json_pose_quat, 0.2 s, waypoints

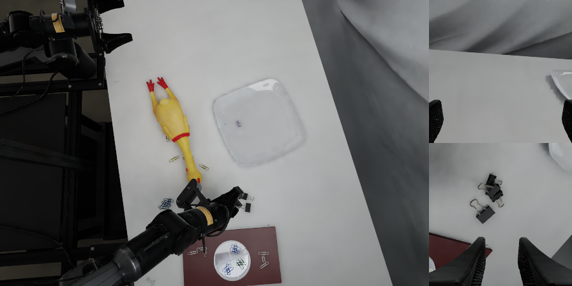R 356 -208 107, 57 2 -82, 69 53 49, 27. L 182 309 196, 98 5 -18, 6 -100 5, 100. Camera 319 -160 757, 4 19 -98, 98 -21 0
{"right": {"position": [0.356, -0.208, 0.107], "rotation": [0.258, 0.459, 0.836, 0.154], "gripper": 0.027}, "left": {"position": [0.182, 0.309, 0.196], "rotation": [0.001, -0.768, -0.037, -0.640], "gripper": 0.100}}

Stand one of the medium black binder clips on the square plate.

{"right": {"position": [0.370, -0.196, 0.090], "rotation": [0.283, 0.281, 0.913, 0.091]}}
